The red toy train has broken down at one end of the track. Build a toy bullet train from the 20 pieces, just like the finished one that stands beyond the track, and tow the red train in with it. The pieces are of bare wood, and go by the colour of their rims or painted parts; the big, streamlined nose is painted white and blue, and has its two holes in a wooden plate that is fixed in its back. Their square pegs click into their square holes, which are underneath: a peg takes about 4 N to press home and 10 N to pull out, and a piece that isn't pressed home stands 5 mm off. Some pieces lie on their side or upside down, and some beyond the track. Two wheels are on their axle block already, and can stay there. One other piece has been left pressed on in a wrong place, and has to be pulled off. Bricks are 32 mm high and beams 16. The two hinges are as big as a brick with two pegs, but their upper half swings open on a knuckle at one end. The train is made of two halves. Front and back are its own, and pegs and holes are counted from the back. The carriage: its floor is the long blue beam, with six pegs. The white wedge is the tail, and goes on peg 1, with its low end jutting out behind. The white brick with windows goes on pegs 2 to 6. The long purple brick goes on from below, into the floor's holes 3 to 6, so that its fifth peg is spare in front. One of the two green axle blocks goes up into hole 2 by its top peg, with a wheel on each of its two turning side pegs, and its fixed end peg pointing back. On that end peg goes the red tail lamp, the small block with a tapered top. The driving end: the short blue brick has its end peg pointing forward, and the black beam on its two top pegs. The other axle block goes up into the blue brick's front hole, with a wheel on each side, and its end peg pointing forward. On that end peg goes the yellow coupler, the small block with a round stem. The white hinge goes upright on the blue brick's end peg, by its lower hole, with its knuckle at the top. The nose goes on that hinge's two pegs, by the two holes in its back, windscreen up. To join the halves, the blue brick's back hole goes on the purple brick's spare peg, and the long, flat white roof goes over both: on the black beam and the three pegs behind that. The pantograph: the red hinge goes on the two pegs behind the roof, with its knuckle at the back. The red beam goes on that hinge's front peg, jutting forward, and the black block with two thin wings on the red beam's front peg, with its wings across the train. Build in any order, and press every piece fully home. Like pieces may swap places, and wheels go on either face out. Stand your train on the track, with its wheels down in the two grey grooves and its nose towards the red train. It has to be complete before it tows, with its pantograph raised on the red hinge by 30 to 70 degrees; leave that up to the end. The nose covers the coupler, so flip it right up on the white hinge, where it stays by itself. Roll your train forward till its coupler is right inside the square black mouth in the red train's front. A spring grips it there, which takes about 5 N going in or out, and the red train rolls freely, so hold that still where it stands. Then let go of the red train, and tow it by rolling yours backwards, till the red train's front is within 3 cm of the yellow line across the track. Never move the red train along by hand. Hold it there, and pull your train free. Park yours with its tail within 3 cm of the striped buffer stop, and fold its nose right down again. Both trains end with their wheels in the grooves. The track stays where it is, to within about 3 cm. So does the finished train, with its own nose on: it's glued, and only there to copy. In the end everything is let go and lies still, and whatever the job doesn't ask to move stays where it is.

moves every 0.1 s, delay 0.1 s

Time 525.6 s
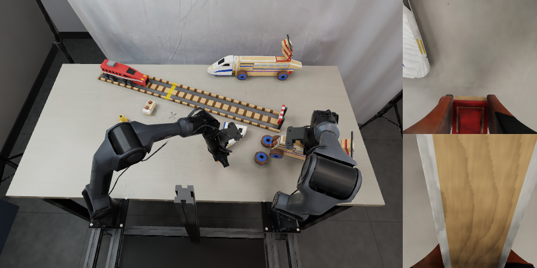C559 R591700349519598507529488595031 L512710349524597495537486408031

R480482520514522509490 L475485507488477498490
R479481520514522509490 L475485506488477498490
R479480519513521510490 L475486505488477498490
R478480519513521511490 L476486504488477498490
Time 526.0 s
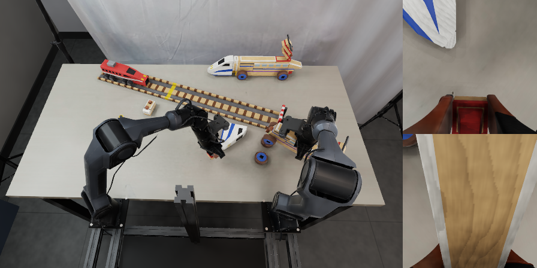C559 R584697354512598514552482583031 L505706352528595489558474423031

R477480519512521511490 L477486503488477497490
R476480518511521512490 L477485503487477497490
R476479518511521513490 L478485502487477497490
R476479517510521514490 L478485502487477497490
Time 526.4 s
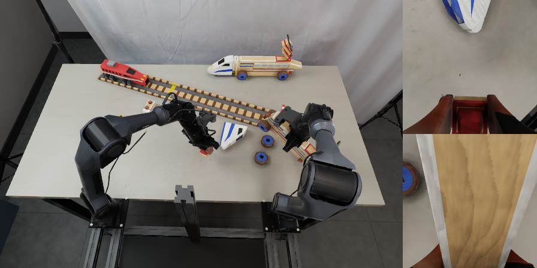C559 R576694359504598521572483567031 L499702354533593484574464444031

R475479516510521514490 L479485501487477497490
R474479515509521514490 L479485500487478497490
R474479515508521515490 L480485500487478496490
R473479514507521516490 L481485500487478496490
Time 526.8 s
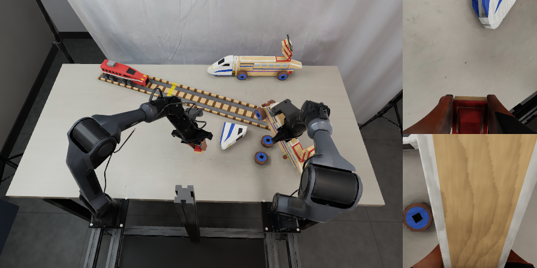C559 R568691363495596526587491548031 L493698354540589480584456469031

R473478514506520516490 L481485499487478496490
R473479512505520517490 L482485499487478495490
R473479511505520517490 L482485499487478495490
R472480509504520517490 L483485499486478495490
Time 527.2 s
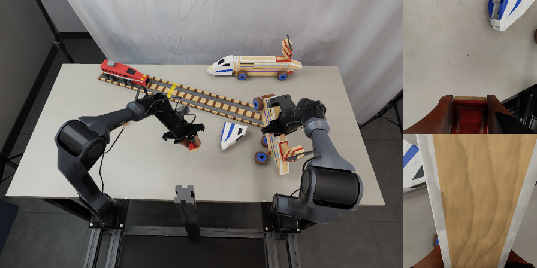C559 R560689365486594530596506527031 L488694355549585479586449496031

R472480509503519517490 L484484498486478495490
R472480508502519518490 L484484498486479494490
R473480508501519518490 L484484498486479494490
R473480507500519518490 L485484498486479494490
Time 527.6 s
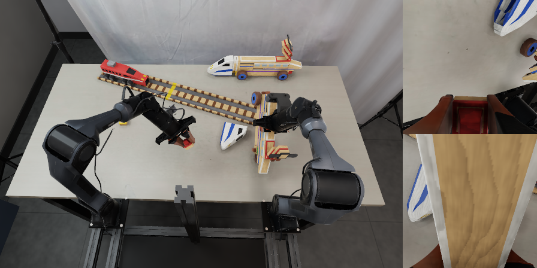C559 R551687366476592532597523506031 L483690355558579480581447524031

R472480505499519518490 L485484498486479493490
R472481504498518518490 L486484498486479493490
R472481503497518518490 L486484498486479492490
R473482502496518518490 L487484498486479492490
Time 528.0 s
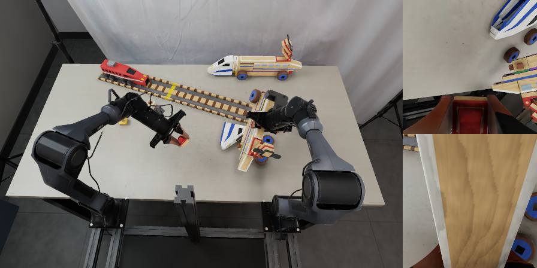C559 R542685367467588533590540484031 L478686356567572484569447550031

R473483501495518518490 L487484498486480492490
R474483499494517518490 L487484499486480491490
R474484498493517518490 L487484499486480491490
R474486497492517518490 L488484499487480490490
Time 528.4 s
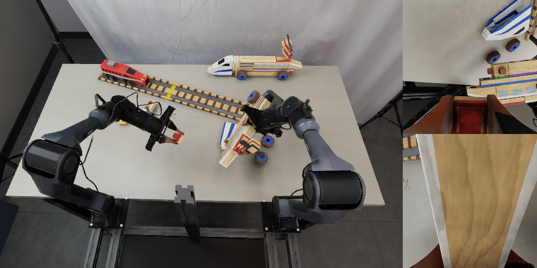C559 R534683367458585532577552464031 L474681356576565490551451571031

R474487495491517518490 L488484499487481490490
R475488494490516517490 L489484500487481489490
R476488494490516517490 L489484500486481488490
R477487494489516516490 L500490502487487488490
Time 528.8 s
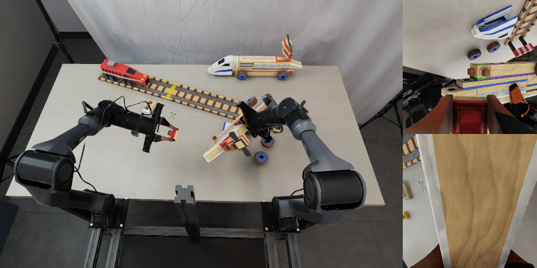C559 R526682365449581530559558444031 L470677357583556499529459586031

R477488494488516516490 L511496504487494488490
R477488494488516516490 L510498503492498492490
R477488493487515516490 L506500500495500495490
R484489496492511512490 L502498498498500498490
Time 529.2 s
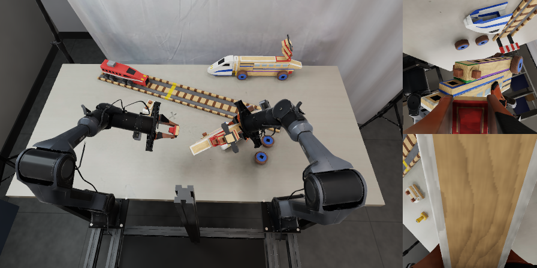C559 R519681362442577527540555427031 L472676359588547501516467593031

R486489497493510511490 L501499497
R487490497493509510490 L501499497
R487490497492510510490 L501499497
R489491498495508508490 L501499498
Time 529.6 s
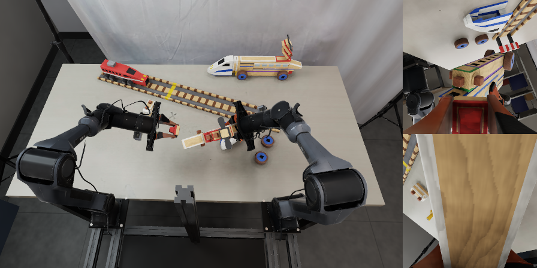C559 R515680360437574525526551418031 L472676359588547501516468593031

R490491498495507507490 L501499498
R491491498495506507490
R490491498494507508490
R489491498494507508490
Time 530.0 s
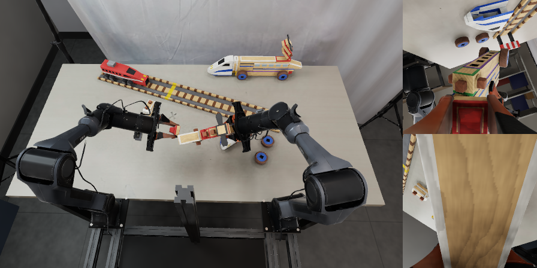C559 R513680359435572524518545413031 L473675358589546500516468593031

R490492498495506507490
R493492499497505505490
R496492500499503504490
R497493501500502503490
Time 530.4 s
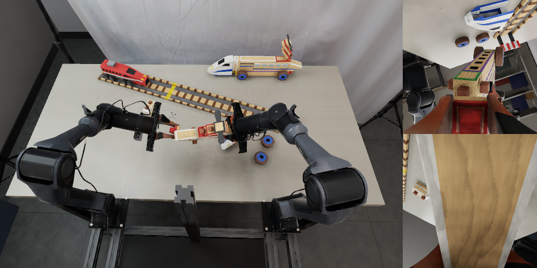C559 R510680358433571523512541409031 L473675358589546500516468593031

R497492502501502503490
R497492502501502502490
R498493501
R499494501
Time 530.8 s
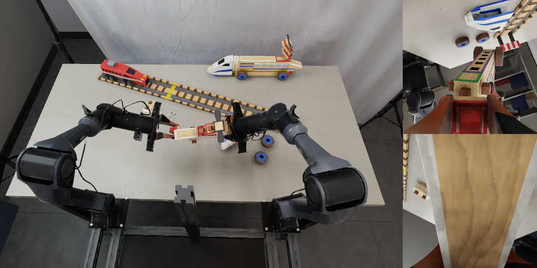C559 R510679358433570523510540409031 L473675358589546500516468593031

R499495501
R499496501
R500497501
R500498501
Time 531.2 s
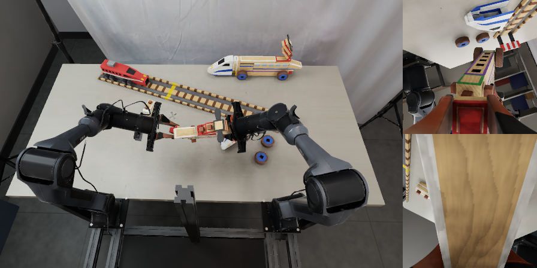C559 R510678358432569524509540409031 L473675358589546500516468593031

hold
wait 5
L504504499500501498490
L509508499499501497490
L510508501
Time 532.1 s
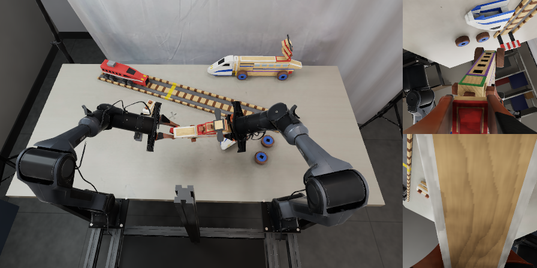C559 R510678359432569525509541409031 L473676358589545500516469594031

L509507504
L506506505
L504506506
L505506507
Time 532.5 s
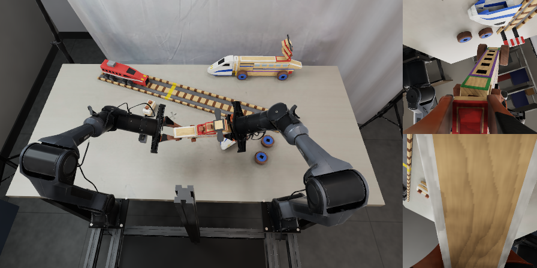C559 R510678359432569525509541409031 L476677357590543498517470594031

L506507508
L505504505
L503502503
L503500500
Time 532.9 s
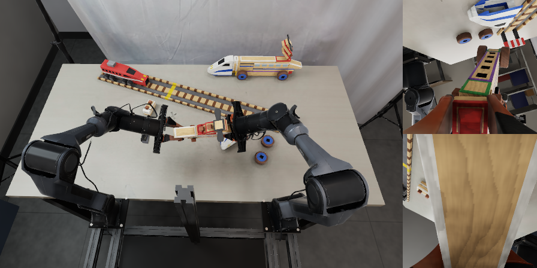C559 R510678359432569525509541409031 L478678357590543498516470594031

L503499497
L503498496
L503498495
L504498495
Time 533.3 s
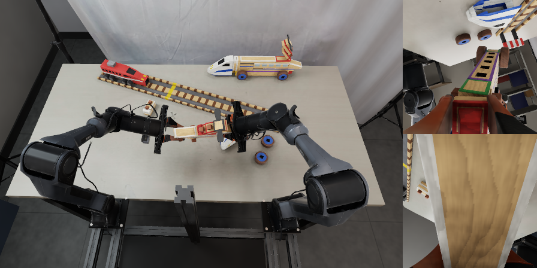C559 R510678359433570525509541409031 L478678357590544500516469594031

L505499495
L505499495
L505498495
L504498496
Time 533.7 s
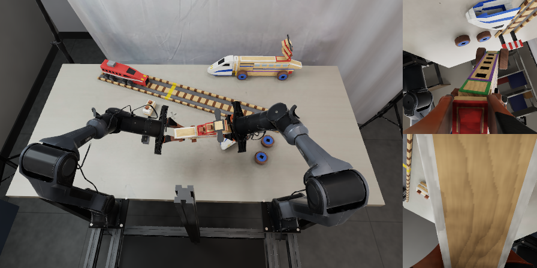C559 R510678359433570525510541409031 L478678357589545501515469594031

L504498496
L504497496
L504498496
L504498496
L504498496
L503498496
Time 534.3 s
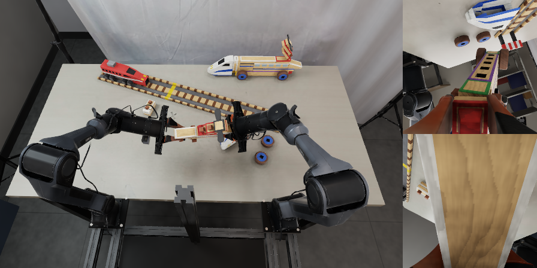C559 R510678359433570525510542410031 L479678357589545501515469594031

L503498496
L503498496
L503498496
L503498496
L503499498501499499490
L503501500503496500490
L503501499503492502490
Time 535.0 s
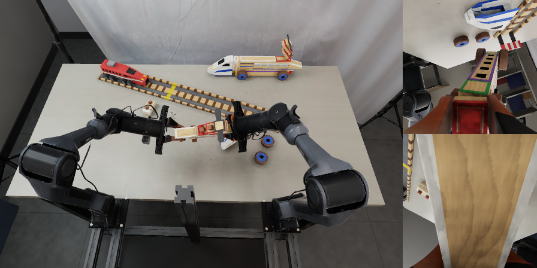C559 R511678359433570525510542410031 L479678357589545503513468594031

R498500499 L503500499503489505490
R498500499 L503500499503487506490
R497499499 L502500499503485507490
R497499499 L502500499503485506490
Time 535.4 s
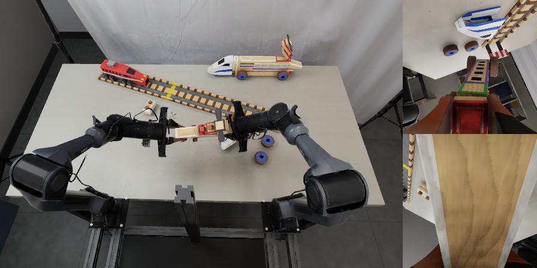C559 R511678359433570526510542410031 L479678357585549517503464593031

R497499499 L501500500503485505490
R498500499 L506504505502491502490
L512507510502497500490
L515509512501502499490
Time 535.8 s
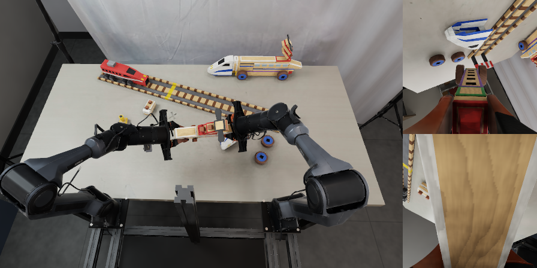C559 R511678359433570526509542410031 L481678357580552531491460591031

R498500498 L517510513500505500490
R495498495498498502490 L516509510503508501490
R491496492497497503490 L515507507505510501490
R488495489497496504490 L512505502507509503490
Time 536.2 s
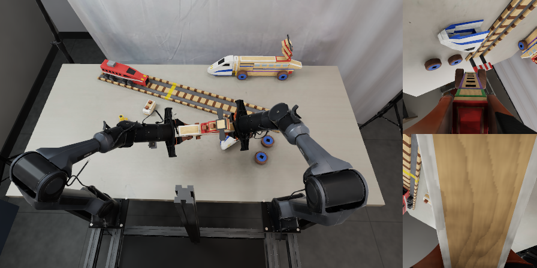C559 R514680362437571530507544411031 L484681361580552530493458590031

R487494487497495505490 L509503499508507506490
R485494486496494505490 L508502497501501503490
R485493486496494505490 L508501497495495498490
R484493486496494505490 L500497492495497497490
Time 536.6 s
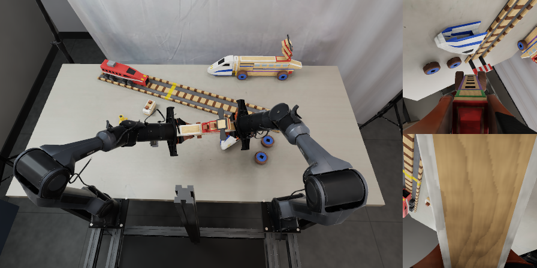C559 R515680363438572531507545411031 L485682362579553532494456589031

R484493485496495505490 L495493489496499497490
R484492486496495506490 L494493490497500497490
R487493489496496505490 L493492491497501498490
R490494491497497504490 L493492493498501498490
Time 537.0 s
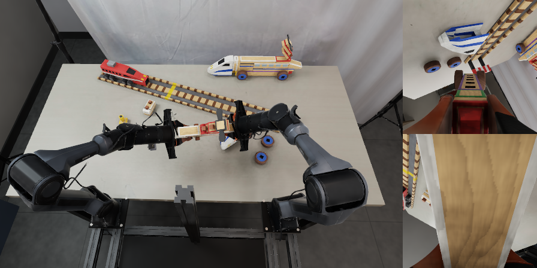C559 R513680361436571529509544411031 L483681360578553533491458590031

R492494492497498503490 L493492494
R495495495498499502490 L493493495
R497497496 L493493496498501499490
R499498498 L493493496
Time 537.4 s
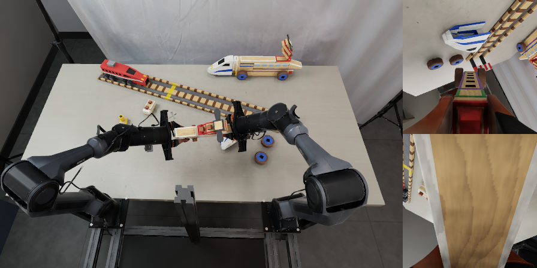C559 R510679359433570526509542410031 L480680358579553532491459591031

L492493497499500500490
R503501502 L495495499
R504502503 L497497501
R505503504 L498498502
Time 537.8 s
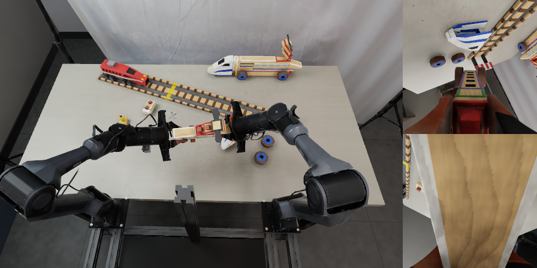C559 R509677358431569524509541409031 L479678356579553531491461591031

R504503504 L498498502
R504503503 L498498502
R503502503 L498498502
R503502502 L498498502
R502502502 L498498502
R502502502 L498498502
R502502502 L498498502
R503502502 L498498502
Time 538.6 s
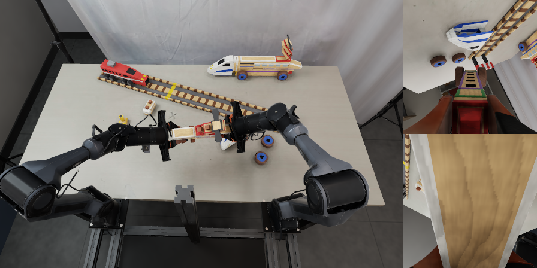C559 R509678358431569524509541409031 L479678356579553530491461592031

R503502502 L499498502
R502502502 L499498501
R502502502
R502502502
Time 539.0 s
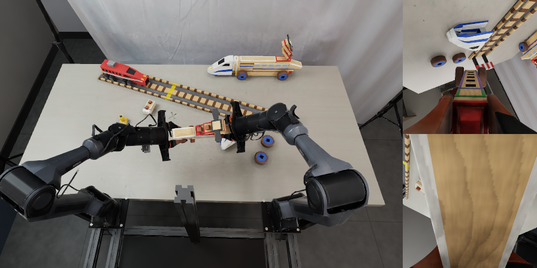C559 R509677358431569524509541409031 L479678356579553530491461592031

R502502502
R502501502 L500500501500500500521
R502501502 L500501501500500501521
L499502502500499501514
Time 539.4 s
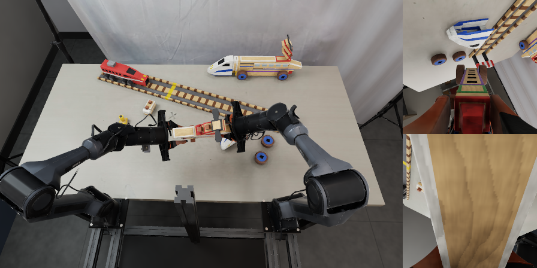C559 R510678359432569526508542410031 L479677356580552529492461592043

R498501495 L497505504
R496500494498497501490 L489500501
R496500494498497501490 L480495497
R497500495 L473496495504501507500
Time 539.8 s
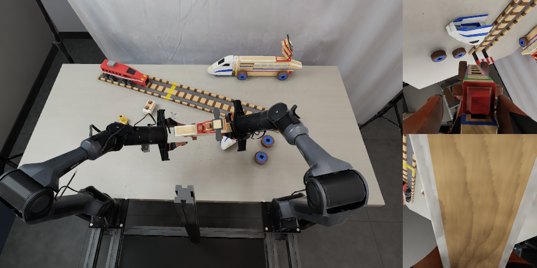C559 R510678360433569527508543410031 L478675355581551529492461591050

R497500496 L470500495508504511500
R498499497 L472508498511507515500
R499499499 L475512501513508517500
L479514504515508517500
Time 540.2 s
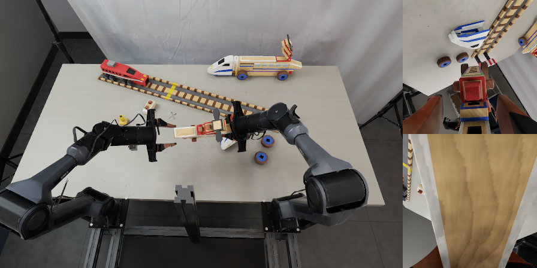C559 R510678359432569525509542409031 L470673353578556529501452588050

L480513506516509517500
L480513508516509517500
L480514508515509518500
L480513508515510518500
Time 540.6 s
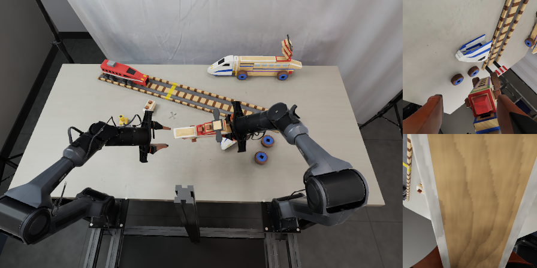C559 R510678359432569525509541409031 L464676353571563531519440578050

L479512508515510518500
L479511508515510518500
L478511509514510519500
L478510509514510519500
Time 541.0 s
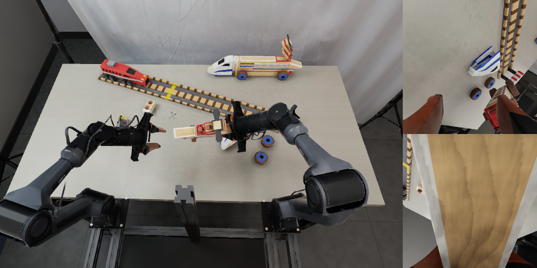C559 R510678359432569525509541409031 L458678354563570533540434564050

L477510509514511519500
L476509509513511519500
L476508510513511519500
L475508510513511519500
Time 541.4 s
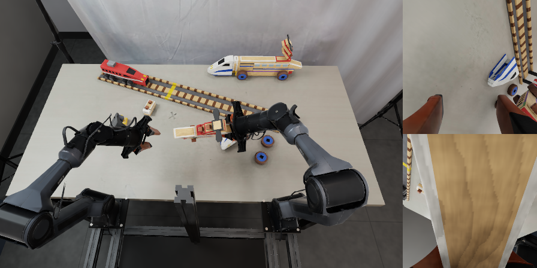C559 R510678359432569525509541409031 L452681355554577535560436548050

L475508509512511519500
L474507509512512519500
L474506509511512520500
L474505509511512520500
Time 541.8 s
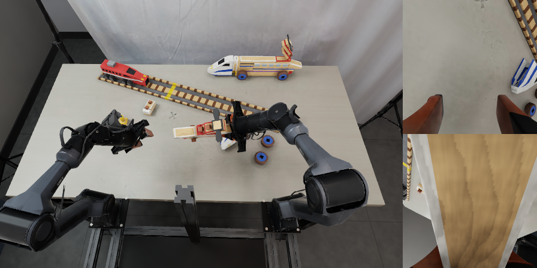C559 R510678359432569525509541409031 L445683356543582538577444532050

L473504509510512520500
L472504509510512520500
L472503509509512520500
L472502509509512521500
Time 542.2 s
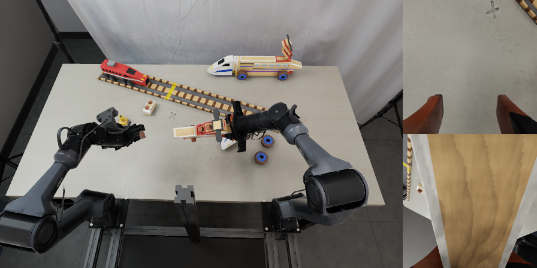C559 R510678359432569525509541409031 L437684357532586541590459515050

L472502509508513521500
L473501508507512520500
L476500508506510518500
L480499507505509515500
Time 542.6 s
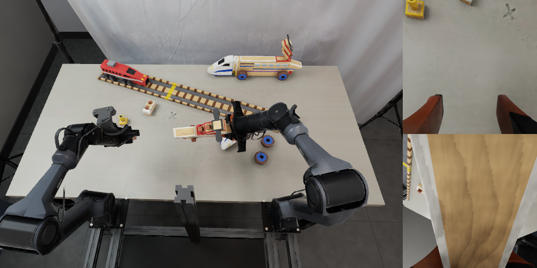C559 R510678359432569525509541409031 L428684358519588544598479500050

L487500507504506510500
L490500507504505508500
L491499507504504507500
L489499507504504507500
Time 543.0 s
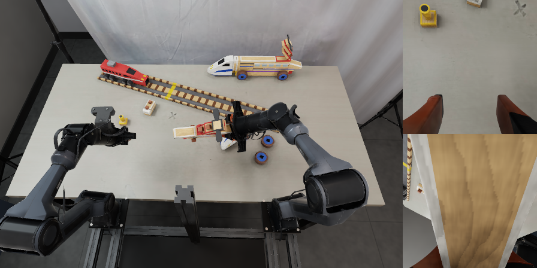C559 R510678359432569525509541409031 L424684359513589545599489493050

L489499507503505508500
L489500507503505508500
L490500507503505508500
L493500506503503505500
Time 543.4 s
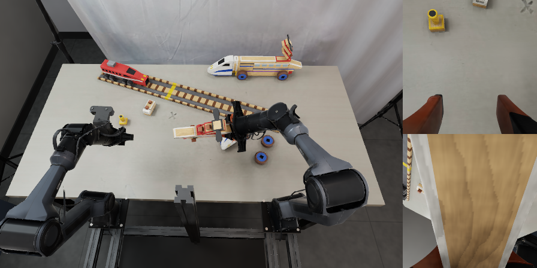C559 R510678359432569525509541409031 L421684359508589546599497489050

L496500506503502503500
L498500506502501502500
L499501506
L499501506
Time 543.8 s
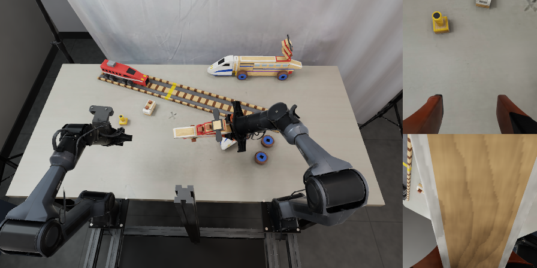C559 R510678359432569525509541409031 L420683359506588546599500487050

L499500506
L499500506
L500500506
L500500504
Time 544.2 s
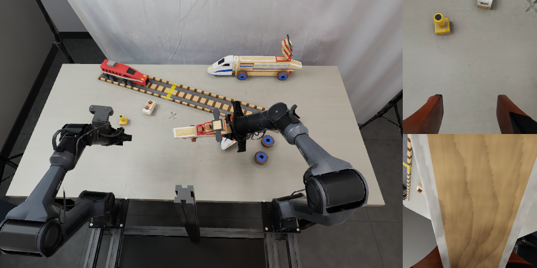C559 R510678359432569525509541409031 L420683360506588547599500487050

L500500502
hold
hold
hold
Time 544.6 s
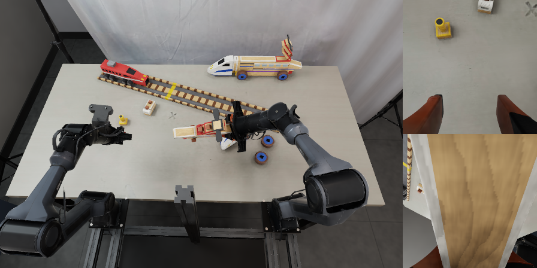C559 R510678359432569525509541409031 L420683360506587549599501487050

R509491507504504501490 L508497512501502500521
R517482514507508502490 L516492524502504501521
R520479516508509502490 L518489528502505501510
R522475516510510501490 L522489530503505501500
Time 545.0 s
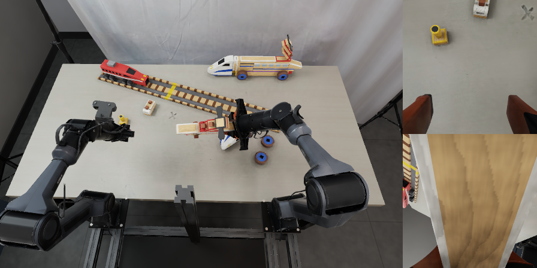C559 R513676361433568530504544410031 L423682365506587549599502484070

R524473515510511501490 L526491530502505501500
R526472515511511501490 L529491531503506501500
R528472514511512501490 L531492530503506500500
R529472512511512500490 L533493529503506500500
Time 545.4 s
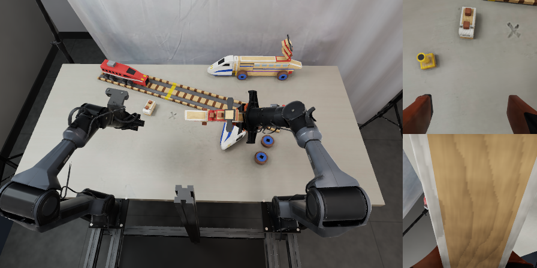C559 R521668366436563545493553416031 L431680375508586550597504477071

R528471511511512500490 L535494527503506500500
R529471509511512500490 L537495525503505500500
R529471507511512499490 L538497523503505499500
R530471507511512499490 L538498522503505499500
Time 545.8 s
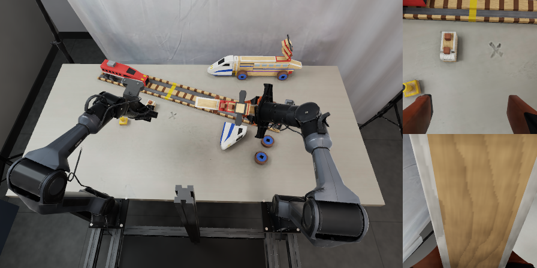C559 R530660369443557559483562423031 L443678383511585551595505470071

R529471505511512498490 L540499520503506499500
R530471503511512498490 L542499518503506499500
R529471502511512498490 L542500516503506499500
R529472500511513497490 L542501513503506499500
